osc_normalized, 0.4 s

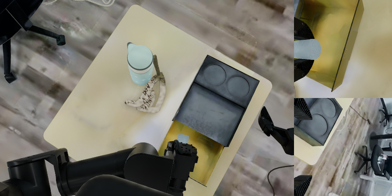R 364 -341 180, 77 20 -61, 25 -97 0, 105. L 189 -90 79, 24 -9 -97, 1 100 -9, 35. Camera 161 18 961, 18 4 -98, 21 -98 0

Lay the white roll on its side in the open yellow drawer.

[0.000, 0.000, 0.000, 0.000, 0.000, 0.000, -1.00, -0.008, -0.055, -0.135, 0.089, -0.094, -0.105, 1.00]
